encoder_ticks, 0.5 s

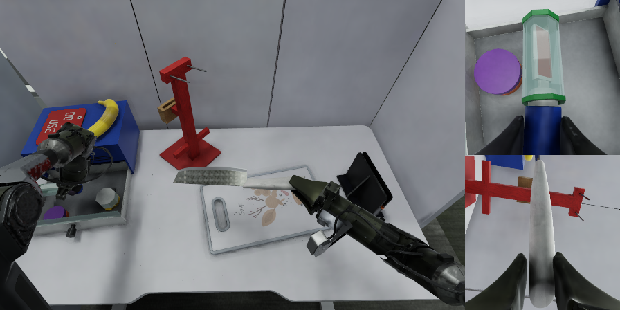R joints 5 72 -18 -52 -59 -68, 279 -132 246, 68 74 -3, -9 13 99, 19. L joints 7 110 -77 32 61 -96, 367 447 99, 0 48 -88, 100 -5 -3, 27. Camera -11 -10 699, 63 2 -78, 1 -100 -2
2108,2871,1840,1452,1375,1270,19,2130,3301,1173,2412,2738,951,27

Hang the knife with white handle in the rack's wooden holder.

2108,2871,1840,1452,1375,1270,0,2147,3355,1182,2466,2669,896,17
